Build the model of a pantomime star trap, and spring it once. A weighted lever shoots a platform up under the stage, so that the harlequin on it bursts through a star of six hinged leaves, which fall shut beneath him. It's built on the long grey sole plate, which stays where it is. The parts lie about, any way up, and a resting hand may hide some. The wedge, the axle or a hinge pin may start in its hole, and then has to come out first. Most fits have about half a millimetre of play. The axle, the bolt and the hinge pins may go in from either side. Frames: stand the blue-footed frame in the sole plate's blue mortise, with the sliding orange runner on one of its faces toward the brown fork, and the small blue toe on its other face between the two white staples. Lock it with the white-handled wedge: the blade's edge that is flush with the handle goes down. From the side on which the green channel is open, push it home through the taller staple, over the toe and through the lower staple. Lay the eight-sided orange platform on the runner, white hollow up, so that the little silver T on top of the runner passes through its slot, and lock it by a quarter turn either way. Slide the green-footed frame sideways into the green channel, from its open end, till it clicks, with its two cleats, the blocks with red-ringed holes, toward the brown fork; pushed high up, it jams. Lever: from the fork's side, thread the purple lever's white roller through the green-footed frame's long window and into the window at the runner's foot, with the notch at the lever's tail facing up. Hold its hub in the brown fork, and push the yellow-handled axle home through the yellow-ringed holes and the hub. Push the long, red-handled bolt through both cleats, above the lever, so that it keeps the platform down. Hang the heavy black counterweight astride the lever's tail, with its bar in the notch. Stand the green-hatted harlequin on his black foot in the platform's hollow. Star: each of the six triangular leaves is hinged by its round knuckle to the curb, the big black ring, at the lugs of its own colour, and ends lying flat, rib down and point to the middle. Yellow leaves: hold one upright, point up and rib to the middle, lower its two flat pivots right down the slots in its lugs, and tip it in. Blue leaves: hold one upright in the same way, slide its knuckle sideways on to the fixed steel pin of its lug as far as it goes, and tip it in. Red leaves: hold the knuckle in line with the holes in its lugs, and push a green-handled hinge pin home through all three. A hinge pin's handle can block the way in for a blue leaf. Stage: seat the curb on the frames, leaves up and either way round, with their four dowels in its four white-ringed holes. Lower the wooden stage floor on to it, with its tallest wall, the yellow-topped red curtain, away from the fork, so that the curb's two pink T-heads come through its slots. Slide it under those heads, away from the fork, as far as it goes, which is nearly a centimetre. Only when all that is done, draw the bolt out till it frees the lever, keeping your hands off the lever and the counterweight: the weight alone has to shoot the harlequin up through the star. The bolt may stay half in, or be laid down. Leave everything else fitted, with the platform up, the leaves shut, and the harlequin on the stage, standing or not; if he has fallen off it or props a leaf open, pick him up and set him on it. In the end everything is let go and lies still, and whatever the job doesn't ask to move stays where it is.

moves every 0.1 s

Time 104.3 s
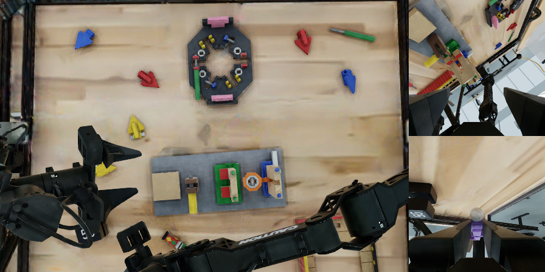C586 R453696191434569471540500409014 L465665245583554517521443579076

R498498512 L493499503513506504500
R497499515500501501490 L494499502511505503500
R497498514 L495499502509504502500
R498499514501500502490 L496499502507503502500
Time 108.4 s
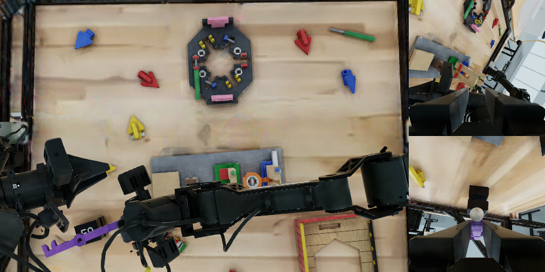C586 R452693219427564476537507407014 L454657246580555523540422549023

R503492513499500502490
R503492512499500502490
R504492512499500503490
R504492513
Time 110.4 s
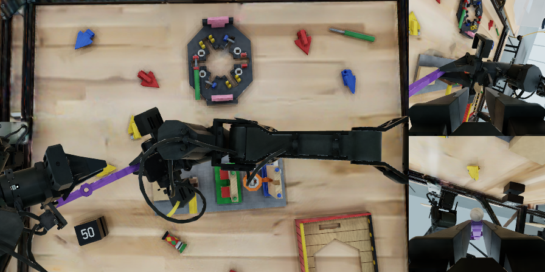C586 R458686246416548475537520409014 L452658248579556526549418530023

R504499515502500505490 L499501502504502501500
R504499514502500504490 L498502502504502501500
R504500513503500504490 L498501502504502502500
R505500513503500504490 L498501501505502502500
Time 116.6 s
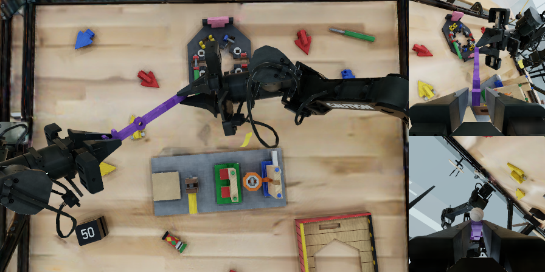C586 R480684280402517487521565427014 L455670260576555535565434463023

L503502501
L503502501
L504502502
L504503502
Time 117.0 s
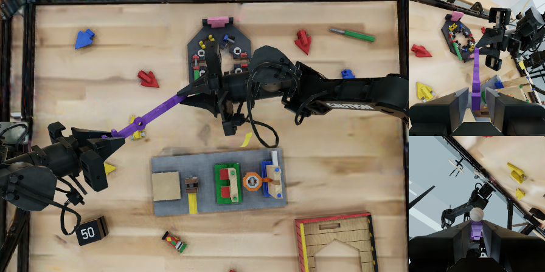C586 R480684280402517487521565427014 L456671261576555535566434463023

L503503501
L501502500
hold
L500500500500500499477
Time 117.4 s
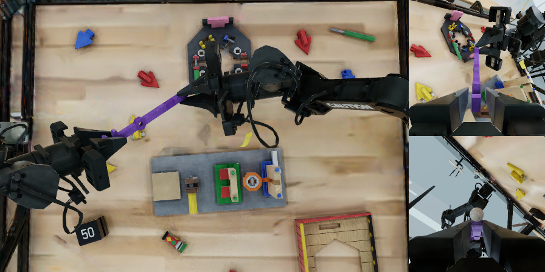C586 R480684280402517487521565427014 L457672261576555535565434462017

L500500500500500499477
L500500500500500500489
L500500500500500500491
L501499500500500500491
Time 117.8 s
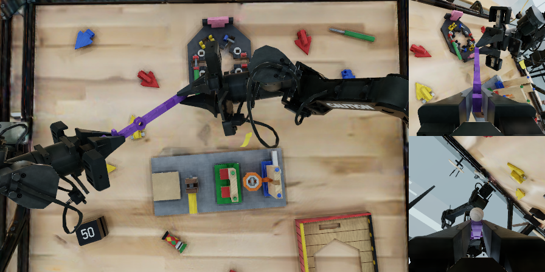C586 R480684280402517487521565427014 L457672261576555535565434462010

L500500500500500500491
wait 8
R500499500500500500514
R500499500500500500514
R500500500500500500512
hold
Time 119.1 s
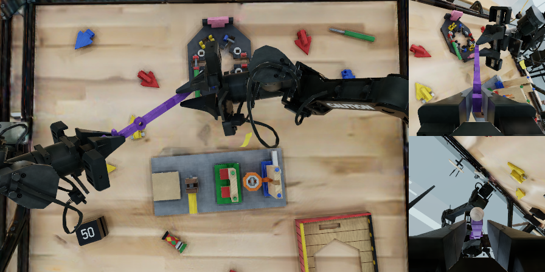C586 R480684280402516487521565427026 L457671261576555535565434462010

hold
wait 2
R500491500
R500483499
R501472499
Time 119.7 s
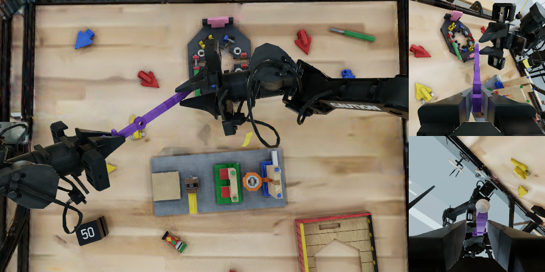C586 R480680280402517487521565427027 L457671261576555535565434462010

R501464500
R501453499
R501449500
R502445499
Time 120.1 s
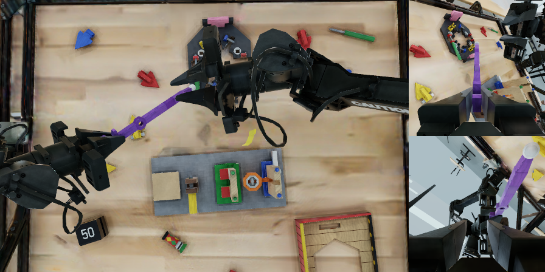C586 R480661280402516487521565427027 L457671261576555535565434462010

R502445499
R502446499
R501448499
R501457499500500500508
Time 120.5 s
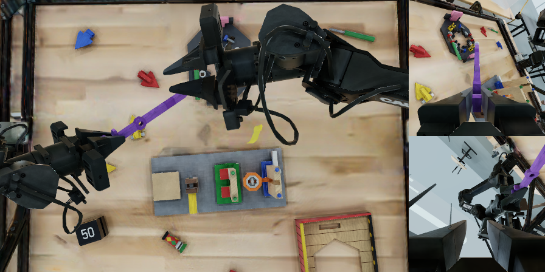C586 R480640280402516487521565427028 L457671261576555535565434462010

R501463500500500500508
R501481500500500500505
R501494500
hold
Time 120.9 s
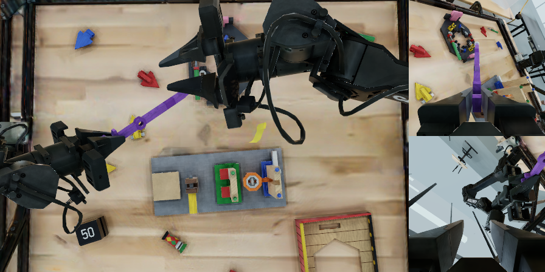C586 R480633280402516487521565427034 L457671261576555535565434462010

hold
R498503497500500499500
R495509489501500496500
R490517479504501493500
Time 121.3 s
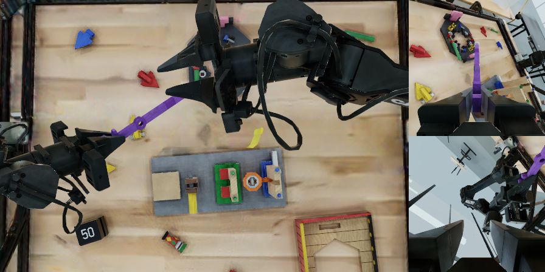C586 R479635277403520487523565427034 L457671261576555535565434462010

R487526469507501490500
R487533461511501487500
R491539453514501485500
R496542448517500483500
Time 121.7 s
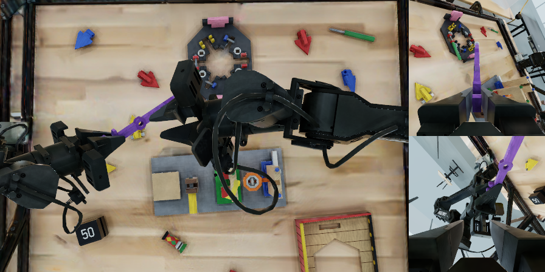C586 R475649260408539492535571439034 L457671261576555535565434462010

R502543444521498483500
R510542444524497482500
R516539446527495483500
R521534451527494484500
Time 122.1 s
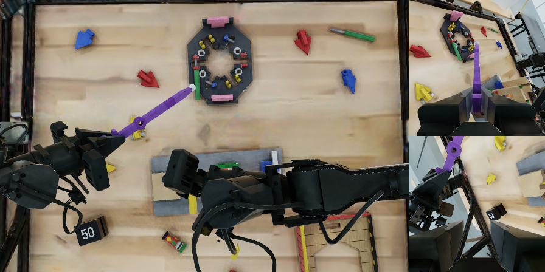C586 R480665238421561504557576468034 L457671261576555535565434462010

R523527458527494487500
R523521463525493489500
R520514471522494492500
R516509480517495494500
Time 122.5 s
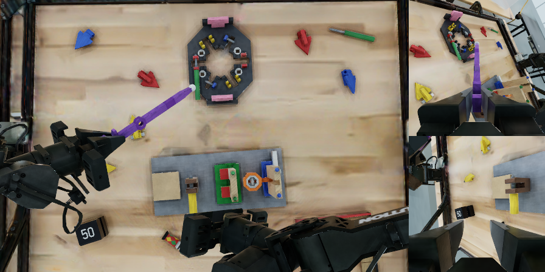C586 R489673224429568518569572499034 L457671261576555535565434462010

R510506489510497496500
R504502496504499499500
R500500500
hold
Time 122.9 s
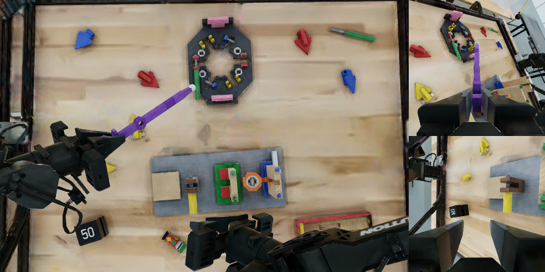C586 R490674222430568521570571505034 L457671261576555535565434462010

hold
hold
hold
R499507499
R497524499
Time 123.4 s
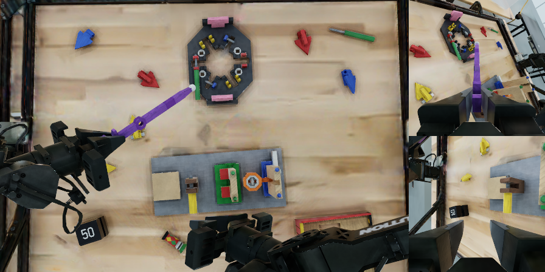C586 R490676222430568521570571505034 L457671261576555535565434462010

R496543498
R498554499
R501550501
R502534501
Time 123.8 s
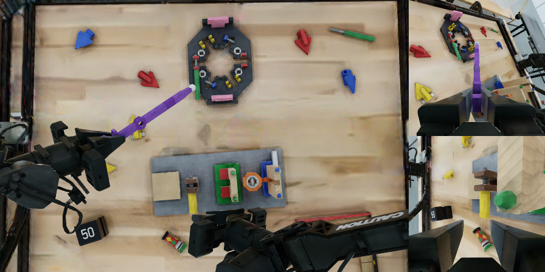C586 R490694222430568521570571505034 L457671261576555535565434462010

R501514500
R500503500
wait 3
R499502500
R497503501
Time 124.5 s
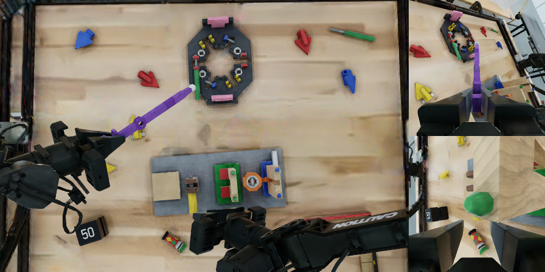C586 R490697222430568521570571505034 L457671261576555535565434462010

R496503501
R497503501
R497502500
R497503500
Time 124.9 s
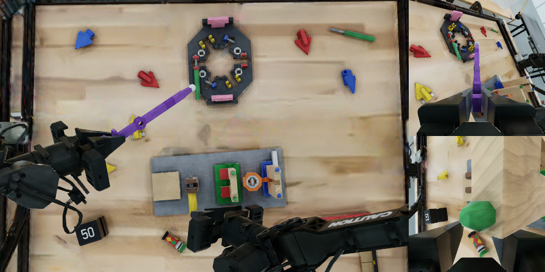C586 R489698223430568521570571505034 L457671261576555535565434462010

R496503500
R497502500501500499500
R497502501
R497503501
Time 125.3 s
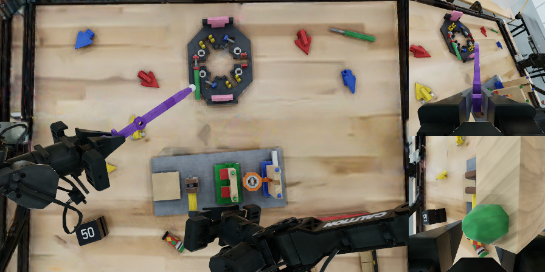C586 R488699223431569522571570505034 L457671261576555535565434462010

R496504501
R496503500
R497502500
R497503501
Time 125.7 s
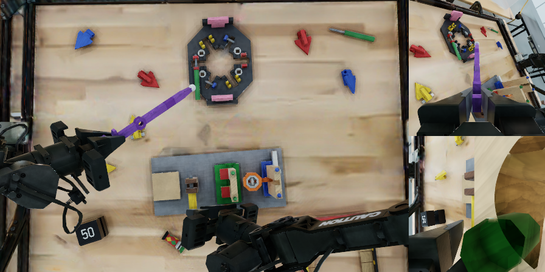C586 R487700224431569522571570505034 L457671261576555535565434462010

R496503501
R497502501
hold
hold
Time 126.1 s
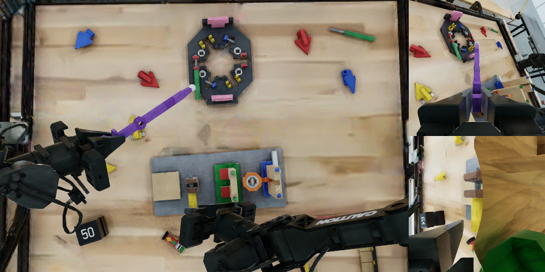C586 R486701224431569522571570505034 L457671261576555535565434462010

R499500499500499501466
R500500499500499500466
R500500500500500500478
R500500500499500500485
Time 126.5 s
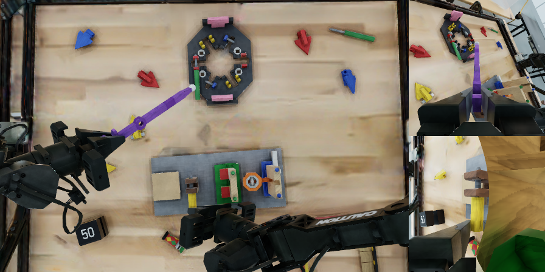C586 R486701224431569522571570506016 L457671261576555535565434462010

R500500500500500501485
R500500500500500500485
hold
hold
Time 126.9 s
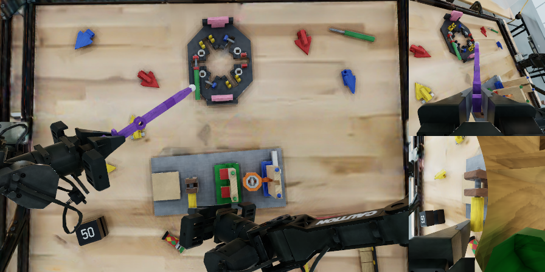C586 R486701224431569521571570506016 L457671261576555535565434462010

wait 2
R500500499
R500500498
R500499495
R500500495
